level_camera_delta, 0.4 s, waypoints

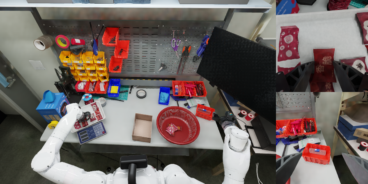R 589 860 558, 23 47 85, 97 0 -26, 77. L -488 1024 635, -17 90 39, 92 0 40, 35. Camera 1120, -1 74 67, 100 2 0

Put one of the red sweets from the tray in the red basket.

R500500500500500500500 L542434489509509502465
